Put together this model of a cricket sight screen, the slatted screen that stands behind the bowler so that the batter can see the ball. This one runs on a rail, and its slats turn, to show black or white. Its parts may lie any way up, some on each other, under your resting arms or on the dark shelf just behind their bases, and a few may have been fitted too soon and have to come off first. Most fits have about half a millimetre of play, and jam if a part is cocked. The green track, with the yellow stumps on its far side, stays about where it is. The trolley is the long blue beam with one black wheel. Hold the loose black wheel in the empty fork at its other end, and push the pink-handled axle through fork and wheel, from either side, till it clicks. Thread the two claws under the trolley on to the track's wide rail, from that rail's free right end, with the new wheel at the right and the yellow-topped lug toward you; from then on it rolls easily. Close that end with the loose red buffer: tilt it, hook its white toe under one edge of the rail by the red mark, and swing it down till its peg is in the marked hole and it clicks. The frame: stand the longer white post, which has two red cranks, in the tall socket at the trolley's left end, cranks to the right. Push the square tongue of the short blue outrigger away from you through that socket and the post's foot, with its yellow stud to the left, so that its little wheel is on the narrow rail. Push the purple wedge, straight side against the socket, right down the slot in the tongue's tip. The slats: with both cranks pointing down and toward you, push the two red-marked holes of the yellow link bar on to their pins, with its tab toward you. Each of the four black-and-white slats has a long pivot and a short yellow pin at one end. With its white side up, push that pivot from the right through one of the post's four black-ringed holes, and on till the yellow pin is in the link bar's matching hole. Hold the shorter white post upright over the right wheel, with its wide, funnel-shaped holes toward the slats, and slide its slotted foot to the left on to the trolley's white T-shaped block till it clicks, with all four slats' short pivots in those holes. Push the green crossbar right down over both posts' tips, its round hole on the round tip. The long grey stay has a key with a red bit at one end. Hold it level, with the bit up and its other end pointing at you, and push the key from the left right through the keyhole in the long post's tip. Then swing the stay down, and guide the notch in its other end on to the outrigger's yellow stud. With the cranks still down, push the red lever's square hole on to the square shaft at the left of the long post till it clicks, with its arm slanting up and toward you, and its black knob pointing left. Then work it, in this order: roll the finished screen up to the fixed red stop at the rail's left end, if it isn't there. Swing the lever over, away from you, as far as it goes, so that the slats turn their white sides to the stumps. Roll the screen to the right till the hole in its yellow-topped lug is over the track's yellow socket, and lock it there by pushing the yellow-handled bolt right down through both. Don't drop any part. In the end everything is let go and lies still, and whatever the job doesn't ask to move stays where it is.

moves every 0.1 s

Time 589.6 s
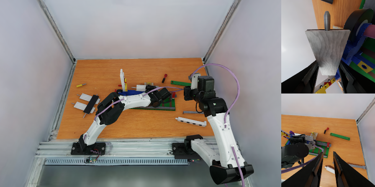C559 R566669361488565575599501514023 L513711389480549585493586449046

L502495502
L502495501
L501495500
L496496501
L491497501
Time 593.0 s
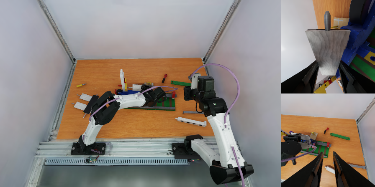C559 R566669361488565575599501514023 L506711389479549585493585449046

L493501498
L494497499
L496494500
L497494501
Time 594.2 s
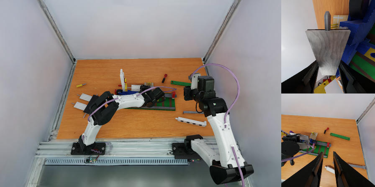C559 R566669361488565575599501514023 L505710389479549585494586449046

hold
hold
hold
hold
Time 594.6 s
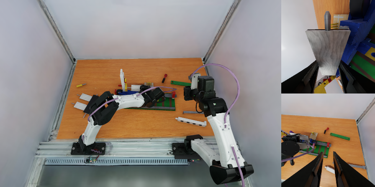C559 R566669361488565575599501514023 L504710389479548585493586449046

hold
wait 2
L499501500
L499500500
L497500500
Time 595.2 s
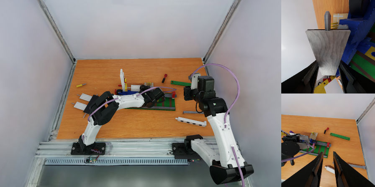C559 R566669361488565575599501514023 L504710389478548585493586449046

L496498500
L494498500
L494496502
L493495502
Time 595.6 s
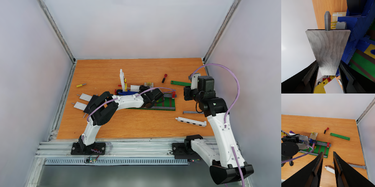C559 R566669361488565575599501514023 L503711388479548585492586449046

L492497503
L492498502
L492499502
L495498501
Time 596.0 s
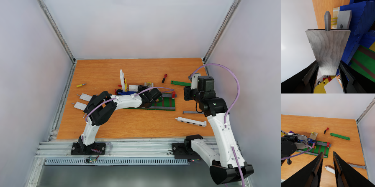C559 R566669361488565575599501514023 L500711389478548585492586449046

L498498501
L500498501
L501498501
L501498501
L501498501
L501498501
L501498501
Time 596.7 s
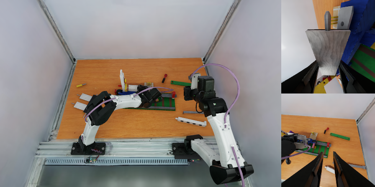C559 R566669361488565575599501514023 L500710389478548585492586450046

L501498501
hold
hold
hold
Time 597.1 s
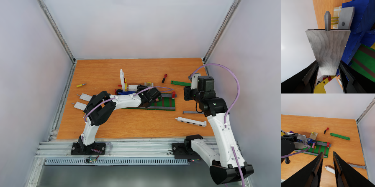C559 R566669361488565575599501514023 L500710389478548585493586449046

hold
L500499500
L499499501
L497499501
L496499501
L495500500
L494500500
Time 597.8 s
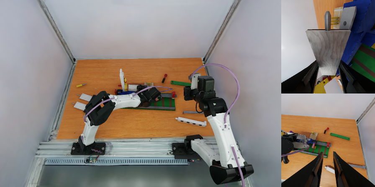C559 R566669361488565575599501514023 L499710389479549585494586449046

L493501500
L492501501
L494501501
L496501501
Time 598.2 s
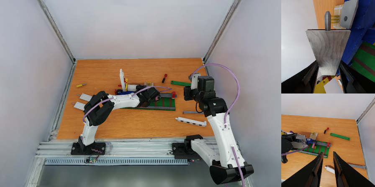C559 R566669361488565575599501514023 L498710389480549585494586449046

L497501500
L497501500
L497501500
L497501500
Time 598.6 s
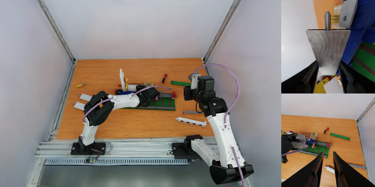C559 R566669361488565575599501514023 L498710389480549585494586449046

L497500500
L497500500
L498500501
L498500501
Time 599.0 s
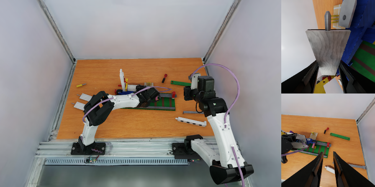C559 R566669361488565575599501514023 L498710389480549585493586449046

L498500501
L498500501
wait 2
R490497502498495502477
R480495504495489503477
R468489511493484505488
